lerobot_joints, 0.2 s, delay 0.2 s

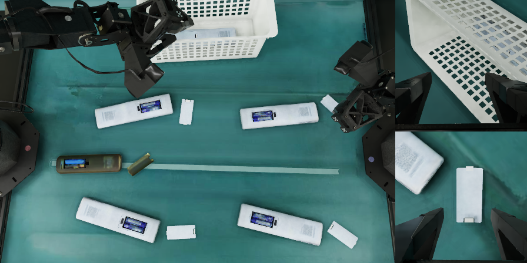R joints -35 -33 72 -4 32 13, 113 -323 41, 21 23 -95, 70 -71 -2, 39. L joints 26 -4 29 3 15 94, 209 46 186, 34 -68 -65, -18 63 -75, 48. Camera -164 3 809, 26 0 -96, 1 -100 0
{"right_j1.pos": -34.7, "right_j2.pos": -33.4, "right_j3.pos": 72.3, "right_j4.pos": -4.5, "right_j5.pos": 32.5, "right_j6.pos": 13.4, "right_grip.pos": 70, "left_j1.pos": 26.2, "left_j2.pos": -3.5, "left_j3.pos": 28.9, "left_j4.pos": 2.7, "left_j5.pos": 15.0, "left_j6.pos": 94.1, "left_grip.pos": 85}

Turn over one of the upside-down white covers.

{"right_j1.pos": -35.5, "right_j2.pos": -32.2, "right_j3.pos": 72.2, "right_j4.pos": -4.2, "right_j5.pos": 32.1, "right_j6.pos": 12.6, "right_grip.pos": 71, "left_j1.pos": 25.9, "left_j2.pos": -2.8, "left_j3.pos": 28.9, "left_j4.pos": 2.7, "left_j5.pos": 14.6, "left_j6.pos": 93.6, "left_grip.pos": 84}
